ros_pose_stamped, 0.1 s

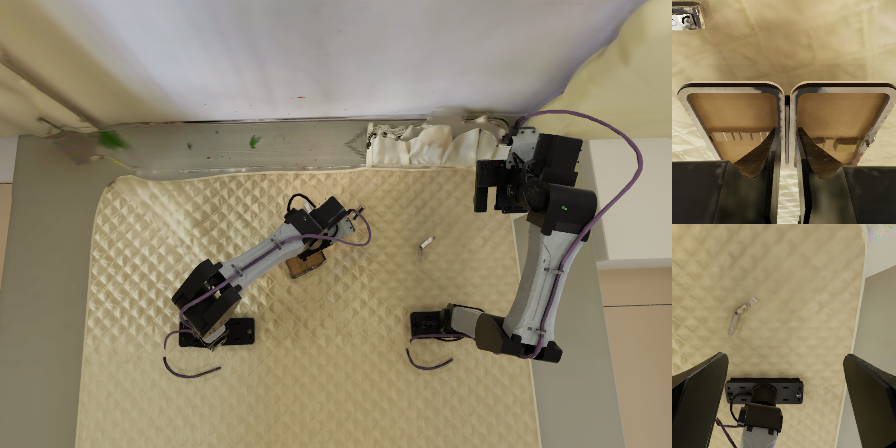R 273 -357 310, 44 -1 -90, 1 -100 1, 87. L 213 74 50, 3 -4 -100, -91 -42 -1, 11. Camera 70 -11 1111, 19 -1 -98, -3 -100 0
right_pose: {position: {x: 0.2727, y: -0.3568, z: 0.3095}, orientation: {x: 0.974, y: 0.004, z: 0.227, w: 0.004}}
right_gripper: {position: 0.0870}
left_pose: {position: {x: 0.2126, y: 0.0737, z: 0.0499}, orientation: {x: 0.843, y: -0.537, z: 0.021, w: 0.009}}
left_gripper: {position: 0.0109}

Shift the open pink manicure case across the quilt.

left_pose: {position: {x: 0.1883, y: 0.0492, z: 0.0516}, orientation: {x: 0.892, y: -0.451, z: 0.001, w: 0.003}}
left_gripper: {position: 0.0000}
